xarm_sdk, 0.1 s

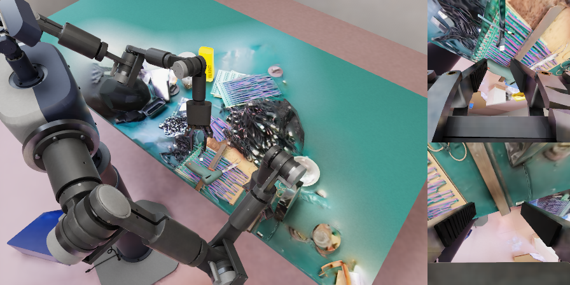R 444 -420 78, -6 0 -100, 1 -100 0, 75. L 399 -100 95, -22 -29 -93, 81 -58 -1, 42. Camera 98 -744 1125, 29 50 -82, 86 -51 -1
right.set_servo_cartesian([444.0, -420.2, 78.1, 179.8, 3.3, 0.8])
right.set_gripper_position(850)
left.set_servo_cartesian([398.6, -99.6, 95.0, -179.5, 21.5, 54.7])
left.set_gripper_position(481)

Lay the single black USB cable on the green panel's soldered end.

right.set_servo_cartesian([444.0, -420.3, 78.1, 179.8, 3.3, 0.8])
left.set_servo_cartesian([406.3, -90.3, 124.6, -179.8, 21.5, 55.0])
left.set_gripper_position(850)
